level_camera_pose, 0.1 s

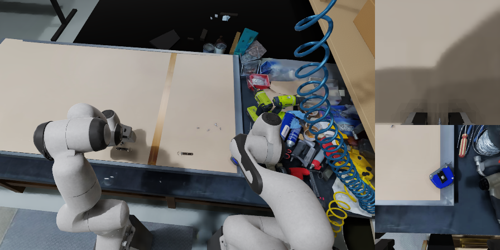R 302 890 431, -2 100 0, 100 2 -9, 78. L -379 1138 623, 0 100 0, 100 0 -9, 18. Camera 1154, 2 83 55, 100 -2 0
R575722358498600500600502491078 L405785406500600500600500491018

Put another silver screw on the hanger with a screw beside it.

L405784406500600500600500491019
